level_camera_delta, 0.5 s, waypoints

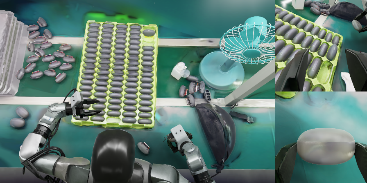R 185 1027 147, -21 84 50, 89 -5 46, 70. L -160 934 263, 95 26 19, 26 -29 -92, 47. Camera 1083, 1 94 33, 100 -1 0

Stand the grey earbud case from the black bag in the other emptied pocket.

R411461564562473499459 L554500504494500501499
